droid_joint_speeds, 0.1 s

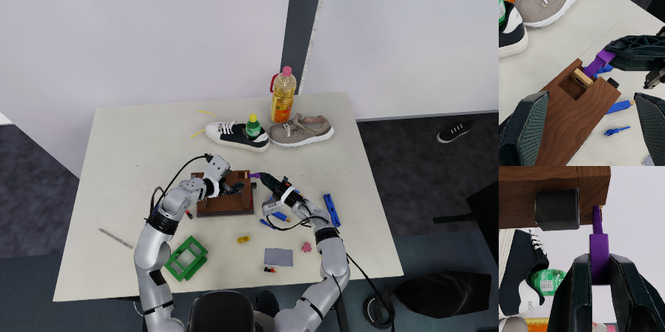R joints -70 -61 72 37 -4 -38 -17, 433 -104 220, 69 73 0, 2 -3 100, 12. L joints -103 38 -57 39 -84 57 -20, 410 -21 263, 48 -70 -53, -75 -64 16, 59. Camera 36 -40 1035, 47 -3 -88, -5 -100 1

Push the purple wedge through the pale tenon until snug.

[-0.03, 0.05, 0.00, -0.01, 0.00, 0.06, 0.03, 1.00, 0.00, 0.00, 0.00, 0.00, 0.00, 0.00, 0.00, 0.27]
